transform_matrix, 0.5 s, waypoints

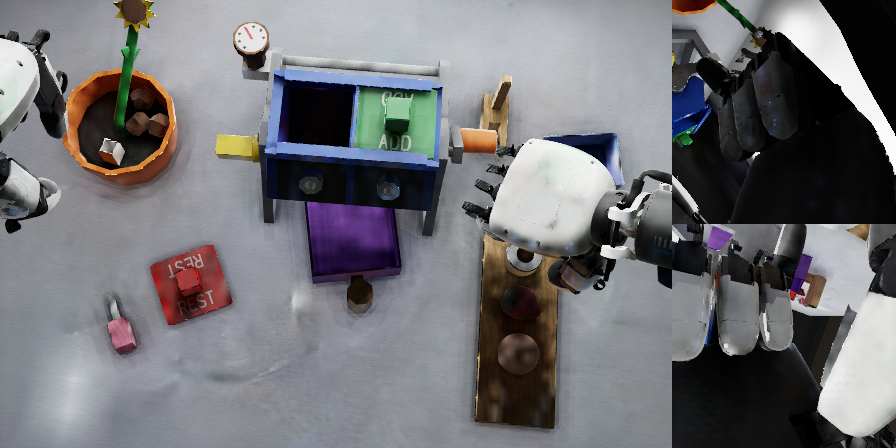R 463 -135 39, -43 25 -87, -50 -86 0, 47, tips 43 110 70, 45 38 76, 27 74 5, 40 74 -9, 51 73 -27. L 456 279 191, 2 -70 -71, 100 2 0, 37, tips 35 -104 70, 35 -42 72, 12 -75 5, 24 -76 -10, 38 -78 -26. Camera 229 24 890, 27 3 -96, 11 -99 0
right matrix: 0.750 -0.504 -0.428 0.463 -0.439 -0.864 0.248 -0.135 -0.495 0.002 -0.869 0.039; gripper: 0.047; thumb: 0.043 0.110 0.070; index: 0.045 0.038 0.076; middle: 0.027 0.074 0.005; ring: 0.040 0.074 -0.009; little: 0.051 0.073 -0.027
left matrix: -0.010 1.000 0.016 0.456 0.714 0.018 -0.700 0.279 -0.700 0.005 -0.714 0.191; gripper: 0.037; thumb: 0.035 -0.104 0.070; index: 0.035 -0.042 0.072; middle: 0.012 -0.075 0.005; ring: 0.024 -0.076 -0.010; little: 0.038 -0.078 -0.026

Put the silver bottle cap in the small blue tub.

right matrix: 0.745 -0.512 -0.427 0.463 -0.449 -0.859 0.247 -0.135 -0.494 0.007 -0.869 0.022; gripper: 0.010; thumb: 0.043 0.106 0.069; index: 0.046 0.041 0.075
left matrix: -0.010 1.000 0.017 0.456 0.714 0.019 -0.700 0.279 -0.700 0.005 -0.714 0.191; gripper: 0.043; thumb: 0.035 -0.103 0.070
